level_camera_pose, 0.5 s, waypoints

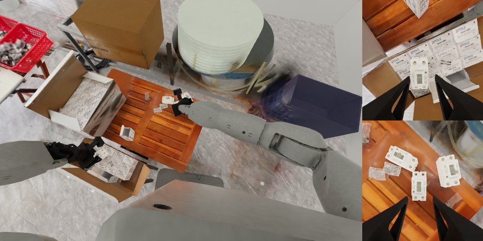R -6 787 378, -15 91 39, 94 0 34, 55. L -424 744 93, 13 99 9, 67 -2 -74, 54. Base. Head 9 69. Camera 873, 0 93 36, 100 0 0
R498697344485591539594500534055 L394686273513599509567498426054 B500500500 E500500

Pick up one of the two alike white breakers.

R498703349485591539594500534056 L406671278521598503569488429055 E500501
